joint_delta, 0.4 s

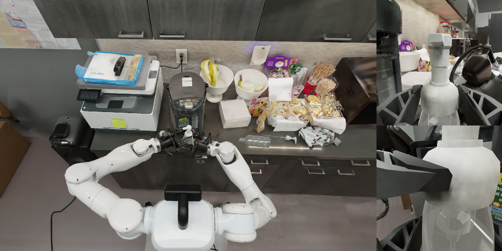R joints -70 -55 63 -106 35 24 35, 472 27 142, 41 89 -17, 91 -42 -2, 46. L joints 6 -30 16 -108 -79 -20 -17, 458 -5 207, 39 -92 0, -92 -39 0, 42. Camera -174 -25 1209, 57 2 -82, 2 -100 -1

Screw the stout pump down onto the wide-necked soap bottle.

R636492438678504423737482 L496413482700431502201497
